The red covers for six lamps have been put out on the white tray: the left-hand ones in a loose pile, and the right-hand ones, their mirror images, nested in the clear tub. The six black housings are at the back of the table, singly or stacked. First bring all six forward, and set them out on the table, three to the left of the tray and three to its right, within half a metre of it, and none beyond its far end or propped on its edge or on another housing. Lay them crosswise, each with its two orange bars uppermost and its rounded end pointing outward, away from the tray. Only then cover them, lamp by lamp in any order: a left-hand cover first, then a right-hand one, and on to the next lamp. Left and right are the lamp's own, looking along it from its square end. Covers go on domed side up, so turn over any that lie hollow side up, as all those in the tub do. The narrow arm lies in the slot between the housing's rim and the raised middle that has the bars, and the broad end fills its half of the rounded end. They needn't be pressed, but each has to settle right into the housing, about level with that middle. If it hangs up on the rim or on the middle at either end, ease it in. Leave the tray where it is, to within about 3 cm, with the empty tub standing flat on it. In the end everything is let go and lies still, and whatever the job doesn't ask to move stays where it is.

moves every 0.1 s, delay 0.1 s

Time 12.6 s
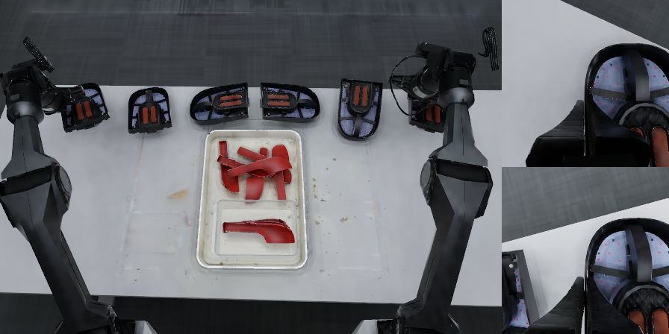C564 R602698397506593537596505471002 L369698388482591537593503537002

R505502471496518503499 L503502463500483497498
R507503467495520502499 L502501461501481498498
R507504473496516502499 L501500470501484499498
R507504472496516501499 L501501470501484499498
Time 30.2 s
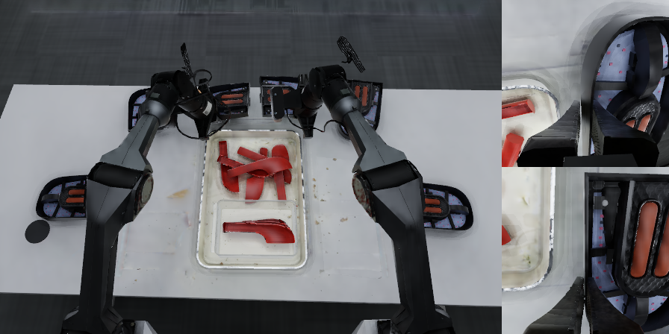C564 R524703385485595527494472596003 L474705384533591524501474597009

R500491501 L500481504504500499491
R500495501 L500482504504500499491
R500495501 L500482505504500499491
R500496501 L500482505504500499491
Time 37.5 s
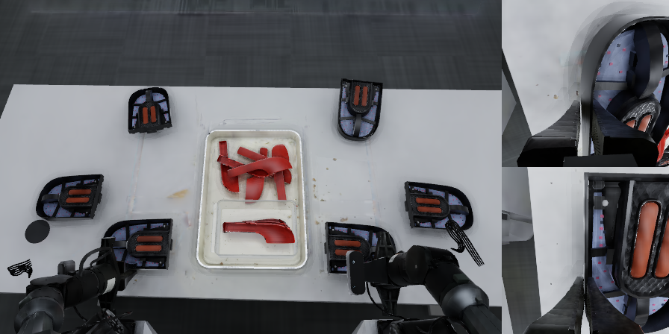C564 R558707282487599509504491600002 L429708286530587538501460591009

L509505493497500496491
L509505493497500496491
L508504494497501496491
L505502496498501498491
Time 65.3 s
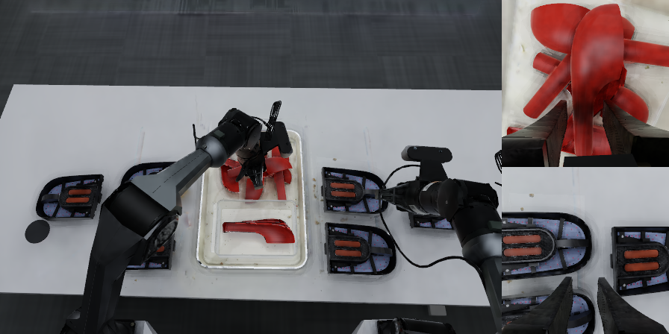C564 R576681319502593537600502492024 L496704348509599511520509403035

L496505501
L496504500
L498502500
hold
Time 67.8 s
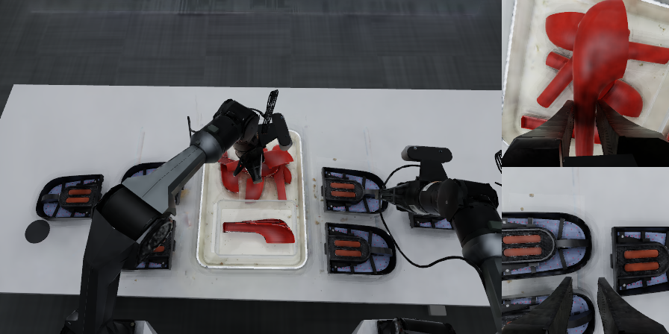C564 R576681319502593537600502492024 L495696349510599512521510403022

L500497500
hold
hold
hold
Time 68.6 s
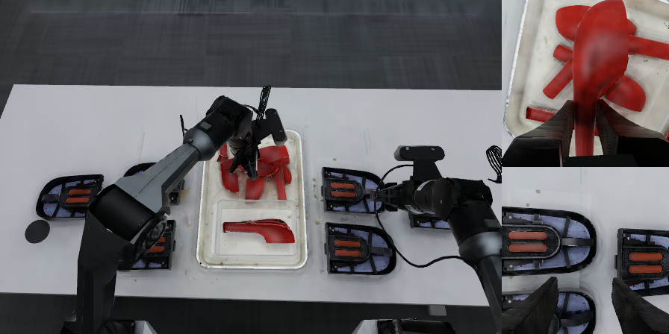C564 R572680319501593536600499499053 L491694351511599513528510404022

R478505505495486495500 L469497508496483498490
R477505504495486495500 L469497506496482497490
R474506504495484494500 L466497506496480497490
R479505504496487495500 L474498504496484497490
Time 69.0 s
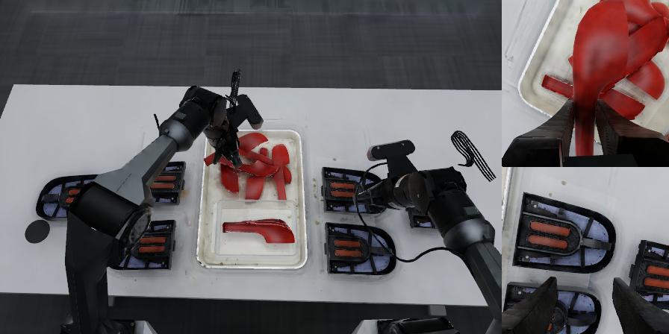C564 R564681321501595531598493518054 L479692354511599513547506412022

R476506503495486494500 L469498505496482497490
R472506502495484493500 L465498504496480496490
R478505501496487494500 L474499501497484497490
R476506500496486494500 L470499502497482497490
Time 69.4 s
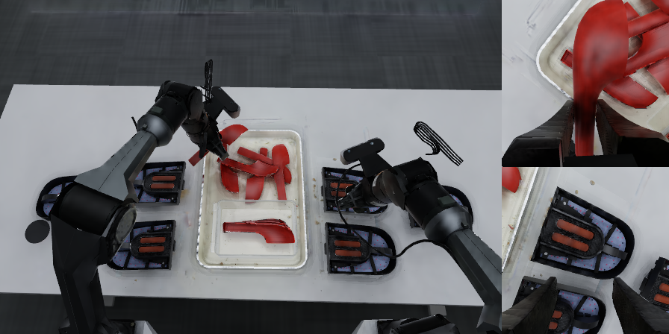C564 R555683321502596528593488536054 L468691356511599512564502423022

R472506499496484493500 L466498502496480496490
R478506499496487494500 L475499500496484497490
R476506498496486494500 L470499500496482497490
R472507497496483492500 L466499499496480496490
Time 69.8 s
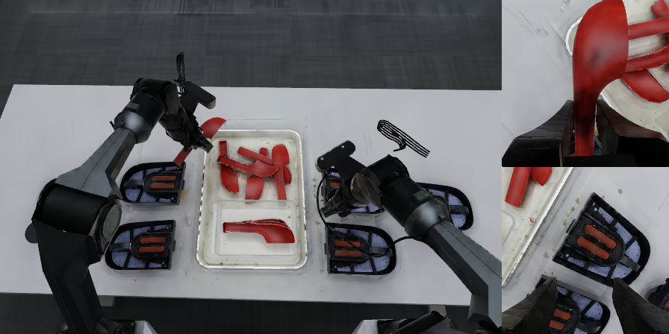C564 R546684320504597525585484551054 L458690357512599512577498437022

R465508494496480491500 L462499497496477495490
R463509492496478490500 L457499497495474495490
R463509490496478490500 L458499496495474495490
R464509489497478489500 L459499495495474495490
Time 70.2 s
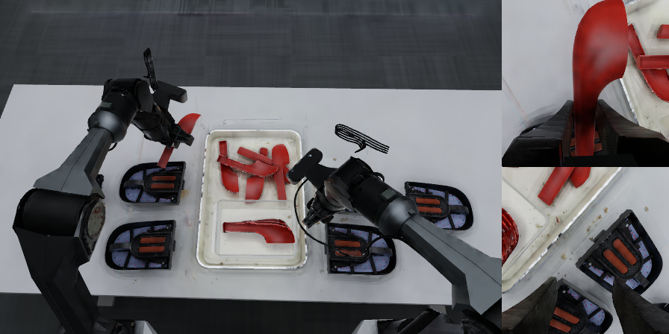C564 R535686318507597523570479568054 L445689356514598511590492458022

R464510487497478489500 L461500492495474495490
R464510486497478489500 L462500491495474495490
R465510483498478489500 L463500489495475494490
R465510482498477488500 L463501489495475494490
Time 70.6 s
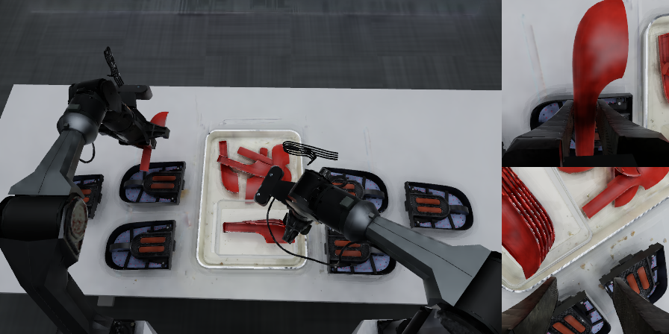C564 R522689314511597523548475584054 L432688354515598511598487486022

R466510480499477488500 L464501487496475494490
R467511479499478488500 L465501487496474494490
R468511477500478489500 L466501486495474494490
R469511475500478489500 L466502486495474494490
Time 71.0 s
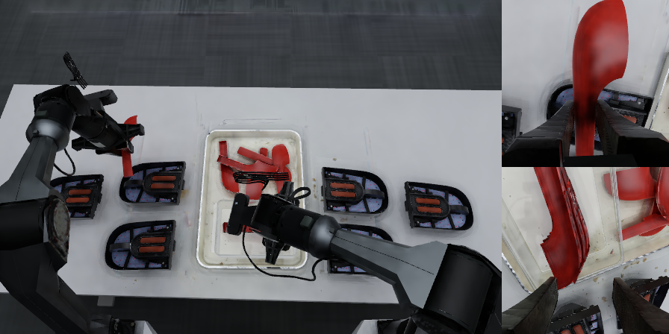C564 R510691306516595526522471593054 L419687349518598512597481514022

R480508483500485492500 L468502484495475494490
R491505492500493495500 L469503483495475494490
R499503499500498497500 L471503482495475493490
R501502501 L471503481496474493490
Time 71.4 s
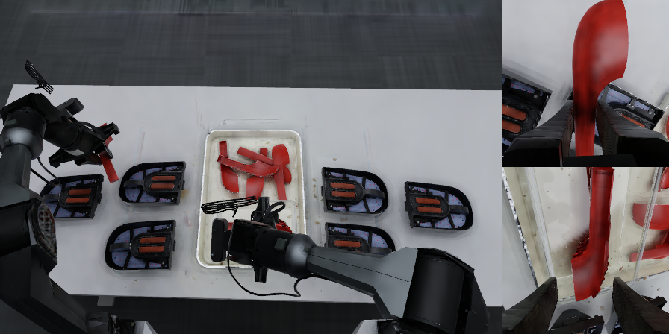C564 R503693300518594529505470595054 L408687344520597513588477541022

R501502501 L472503480496474493490
R501503501 L473503480496475493490
R501502501 L474503480496475493490
L476504480495475493490
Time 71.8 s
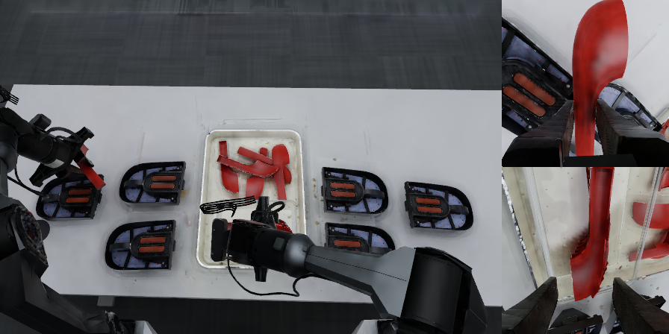C564 R504694301519594529504470595054 L399688338522596515571473565022

L477504479495475492490
L478504478495475492490
L479504477496475492490
L480505477496475492490
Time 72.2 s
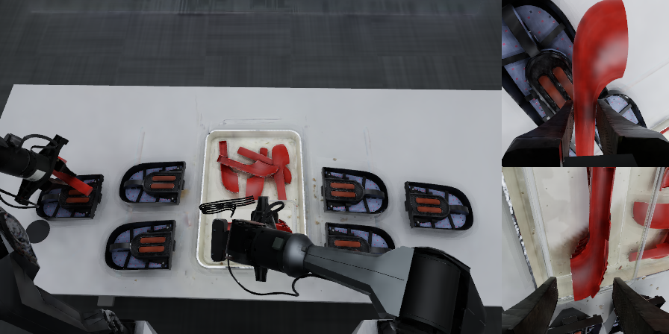C564 R504694301519594529504470595054 L391688331525595517548473583022

L482505477496475492490
L484505479496477492490
L490503485497483494490
L496507488497488494490
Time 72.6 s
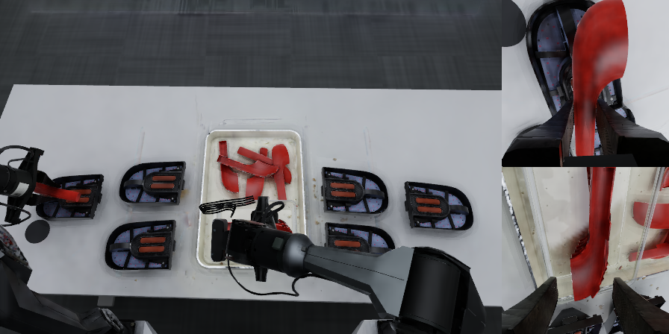C564 R504694301519594529504470595054 L384689324526594521523473594022

L501510489497491495490
L503511489496493495490
L502511491497494496490
L501510493498495497490
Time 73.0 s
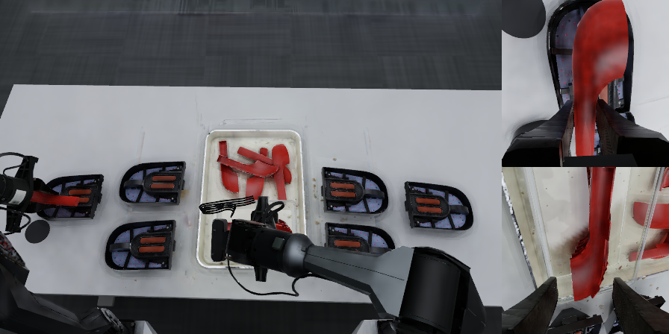C564 R504694301519594529504470595054 L384691321529594520513475596022

L501510494498495497490
L500510494498495497490
L499510494497494497490
L499509496498495498490
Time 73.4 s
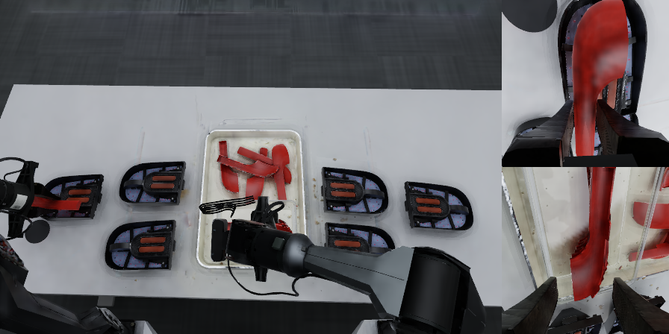C564 R504694301519594529504470595054 L385693318531593519509477597022

L500508498499497498490
L500507499
L499506500
L499507500
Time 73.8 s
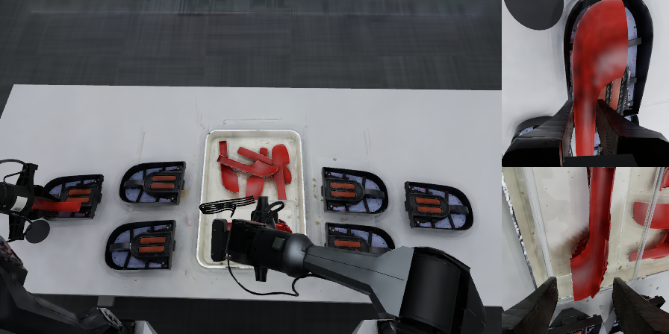C564 R504694301519594529504470595054 L385693318532593519507478597022

L499507500
L499506500
L500504500
hold
hold
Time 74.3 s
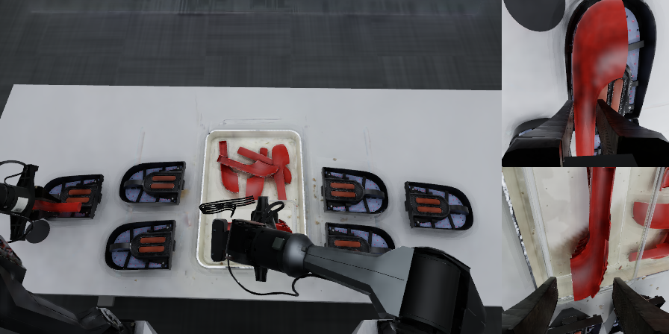C564 R504694301519594529504470595054 L385694318532593519506478597022

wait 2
R502511505500500499500 L501502501499501499490
R504521510500501498500 L502503502499501498490
R504520509 L502503503
R505521509500501498500 L501501504500502499490
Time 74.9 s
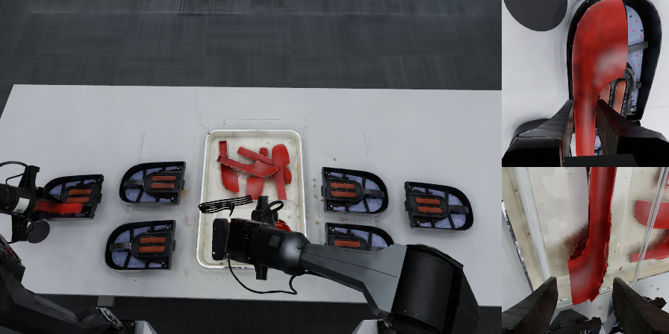C564 R504697302521593529503470595054 L385696317533593518505479598022

R505521508 L501500505500503498490
R506521508499501498500 L501500505500503498490
R506517506 L502499504500503498490
R504510503 L503502503
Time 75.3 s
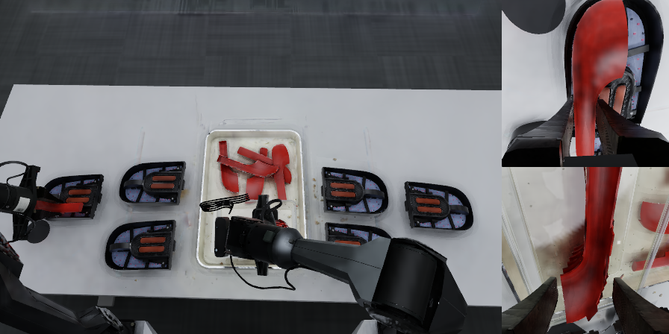C564 R505703305524593528502470595054 L385697318535592517505480598022

R503506501 L503504502
R503504500 L503506502
R503504499 L502507502
R503503499 L502508502
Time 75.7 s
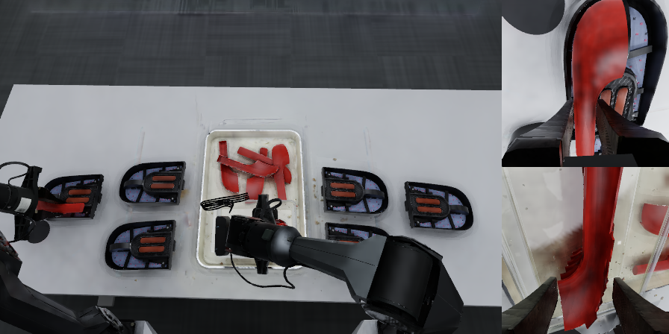C564 R505704306523593528502470595054 L385699318536592517505480598022

R503504499 L502508502
R502503500 L502506502
L502504502
L503501501
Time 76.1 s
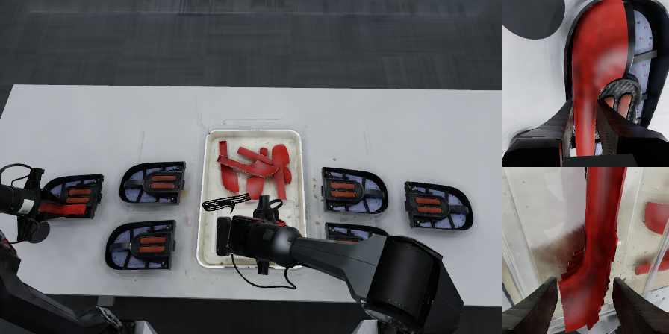C564 R506705305524593528502471596054 L385701319536592517505480598022

L503500501
L503500501
L502500502
L502499501
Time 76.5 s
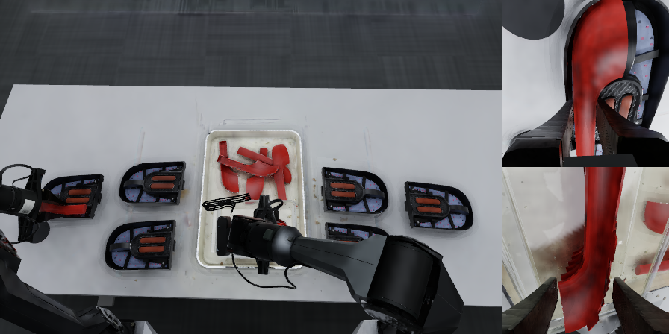C564 R506705306523593528503471596054 L385702319536592517506480598022

hold
hold
hold
hold
R500500500500500500476 L501495498500500502490
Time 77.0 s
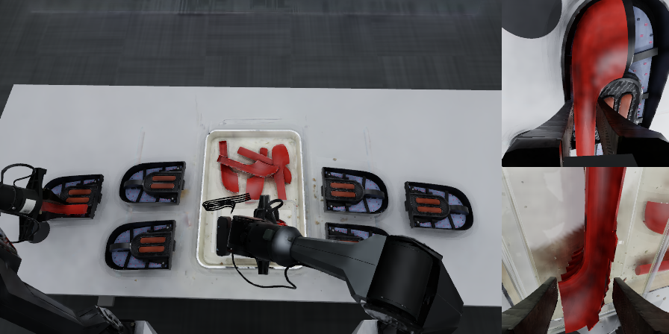C564 R506705306524593528503471596054 L385702319536592517507480598022

R500500500500500500476 L501491496
R500499500500500500487 L500493497
R500499500500500500487 L499498498
R500490500500500500487 L499500498
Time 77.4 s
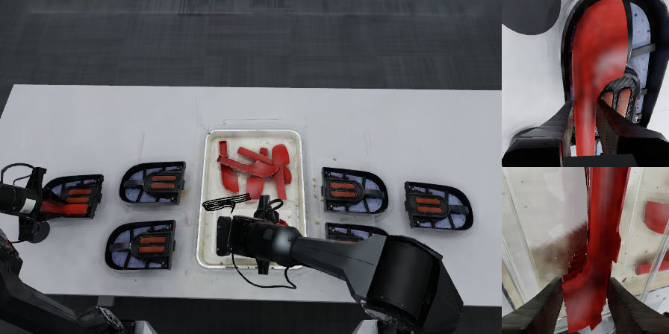C564 R506705305524593528503471596044 L386700319536592517507479597022

R500480499 L499500498
R500471506 L498500499
R499465513 L498499499
R498468515 L498499499
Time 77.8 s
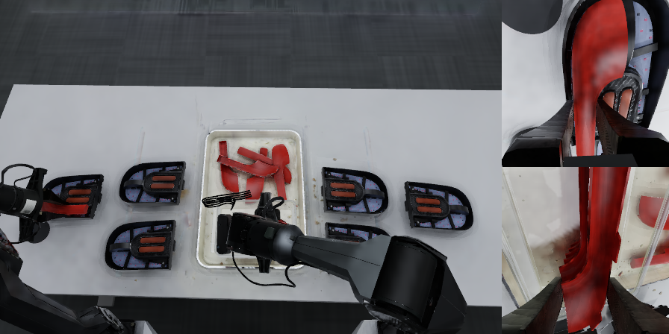C564 R507701307525593528503470595044 L386701318536592517507479598022

R499477515 L498499499
R499484514 L498499499
R498488513500499502490
R498490512
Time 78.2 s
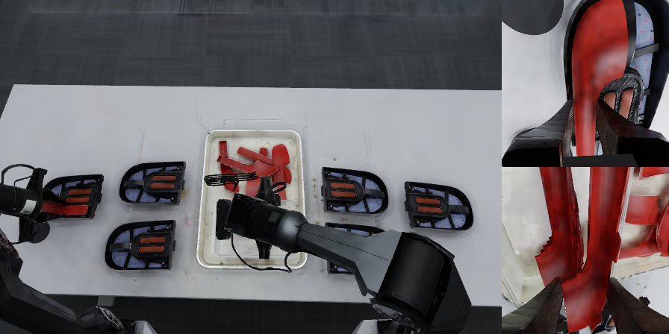C564 R507695312524593528503470595044 L386701318536592516508480598022

R498492510
R497493509
R498494508
R498495507500500501490
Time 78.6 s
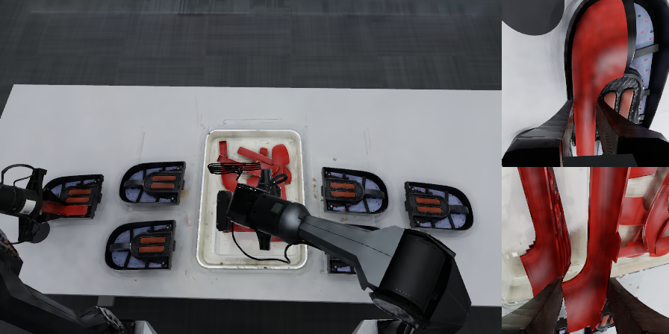C564 R507693316523593529503469595044 L386701318535592516508480598022

R498495506
R498496504
R497496502
R497496501
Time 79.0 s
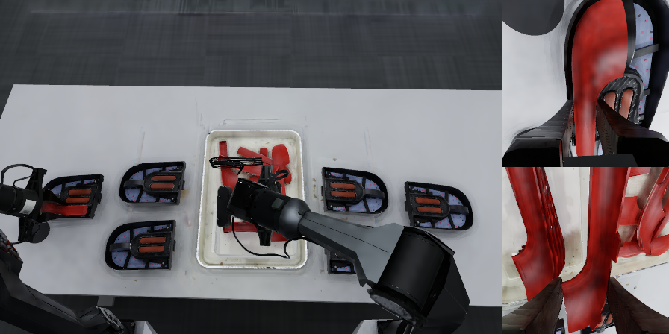C564 R507693318523593529503469595044 L386701318535592517508480598022

R497496500
R497496500
R497496500
R498497500
R499498499
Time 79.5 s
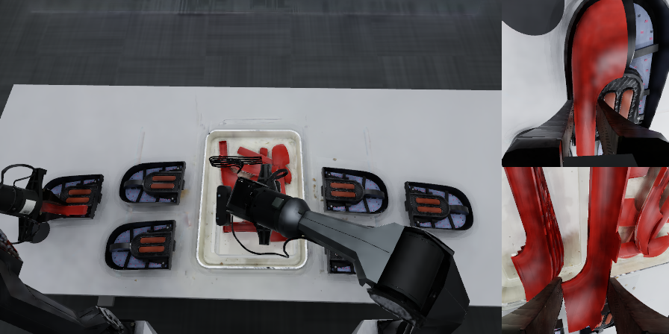C564 R506692318522593529503469595044 L386701318535592517508480598022

hold
hold
hold
hold
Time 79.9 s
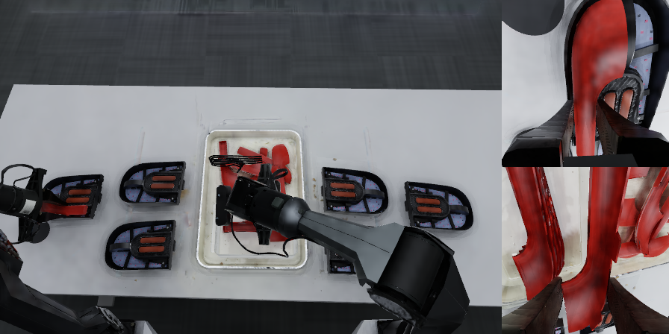C564 R506692318523593529503470595044 L386701318535592517508480598022

L500500500500500501514
L500500500500500501511
L500500500500500501508
hold
L502501499
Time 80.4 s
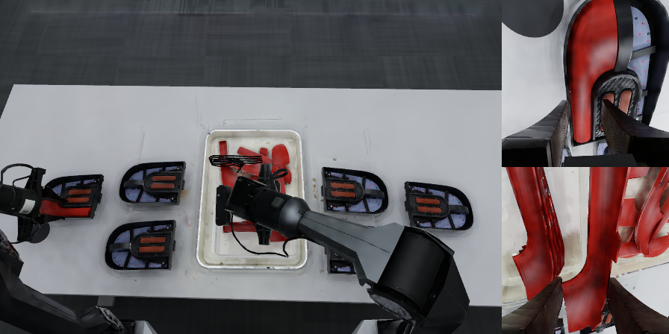C564 R506692318523593529503470595044 L385700318534593517508479598032

L502501499
L502501499
hold
L498495499501500500500
L496490498502500500500
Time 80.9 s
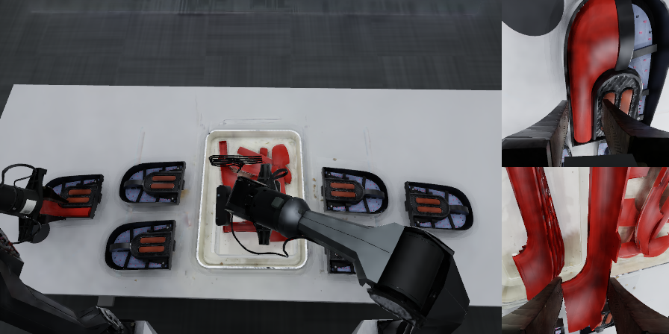C564 R506692318523593529503470595044 L386700318534593517508479598032

L494484497503500501500
L492481496504500501500
L494485497503500500500
L497490499
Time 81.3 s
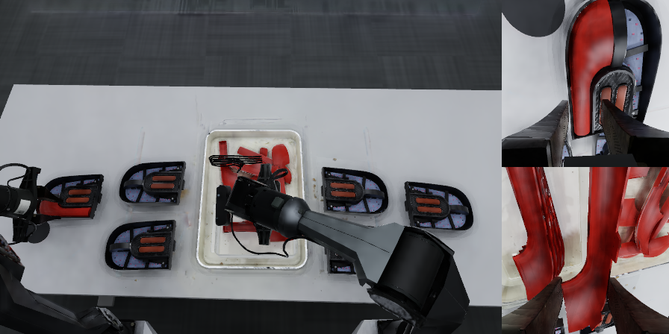C564 R506692318523593529503470595044 L384697317532593520507477597032

L499495500
L499496500
L499496500
L499496500
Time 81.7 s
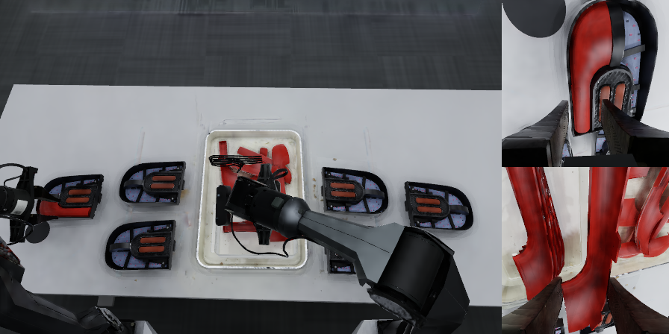C564 R506692318523593529503470595044 L384696317532593520507477597032

L500497500
L500498501
hold
hold
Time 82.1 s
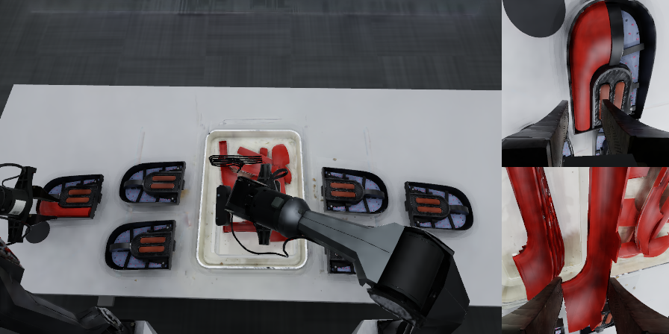C564 R506692318523593529503470595044 L383695317532592520508476597032

hold
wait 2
R502496496497501504490 L513494505502498499500
R504491493494502509490 L525488511505495499500
R505490493494502509490 L526489511504495499500
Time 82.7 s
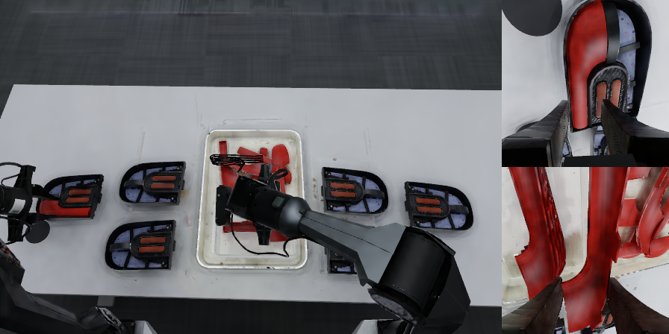C564 R506691317521594527504471596044 L385693318533592522507474596032

R506490492494501511490 L531489513505493498500
R505491490493501512490 L533488513505492497500
R505490488493501514490 L537486514506491496500
R503489488493501515490 L539485513506492495500
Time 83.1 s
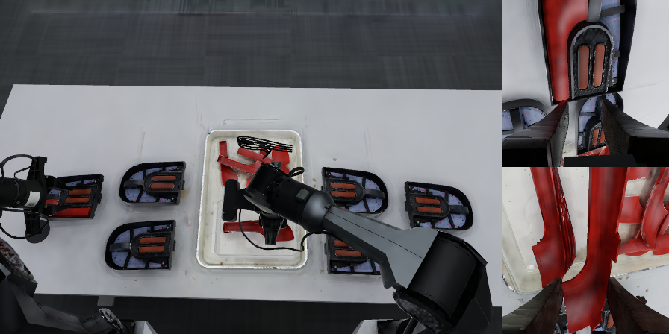C564 R508687314510598519510480597044 L396688322534589530501468595032

R501488488494500516490 L540485511506492495500
R500488489495500516490 L540485510506492494500
R500493493497500511490 L526491507504494496500
R499493493497500512490 L526491505503495495500
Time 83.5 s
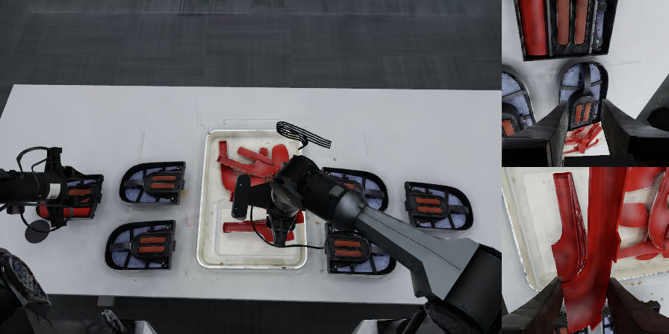C564 R508682310494599512513489598044 L408682326537585539492461592032

R498491492497500513490 L531489505504495494500
R498488491497499516490 L538486504504494492500
R498492494498500512490 L527491503503495494500
R497492495499499512490 L527490502503495493500
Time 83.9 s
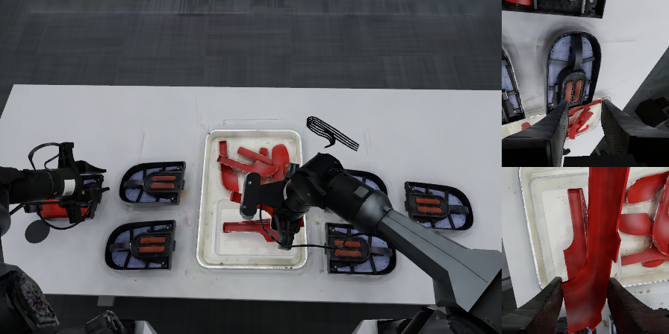C564 R507678307480598508514494599044 L419677328541580544486458589032

R496491495499499513490 L531489501503495492500
R495488494499499516490 L538485500503496490500
R496492496499499512490 L527490500502496492500
R496491496500499512490 L527490499502497492500
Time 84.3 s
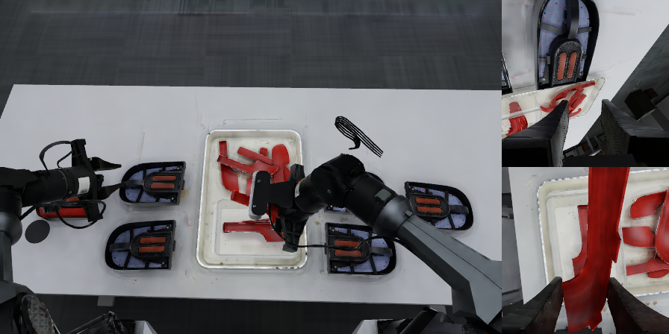C564 R506675305466594506513499599044 L429671328546574549480455587032

R496490496501499513490 L531489497501497490500
R495488496501499516490 L537485495502497488500
R496491498501499512490 L526490497501498491500
R496491499502499512490 L526490495500498491500
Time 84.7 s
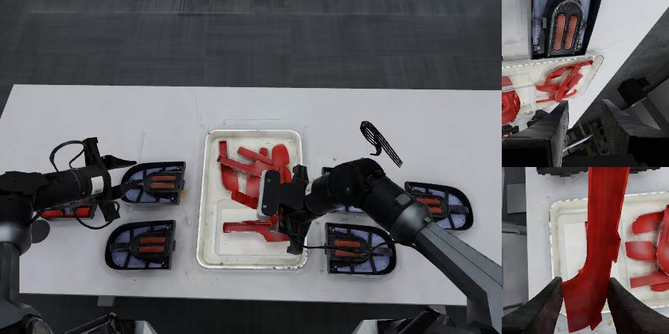C564 R504671303453588504511501599044 L439666327553567552474455585032

R495490500502499513490 L530488493499499489500
R495488499503499515490 L537485490499500487500
R496491500502499511490 L526490493499499490500
R496491501503499511490 L526489491498500490500
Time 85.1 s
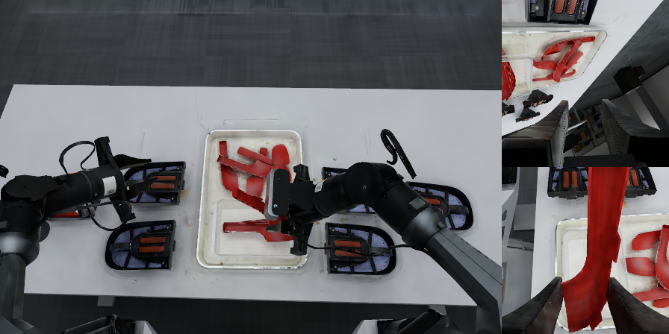C564 R502667302441580504508501600044 L449661325560560553469456585032

R496490502504499513490 L530487489498501488500
R496488501504498515490 L536484485497502486500
R497491502503499511490 L526490488497502489500
R498490502504499511490 L526489486496503489500
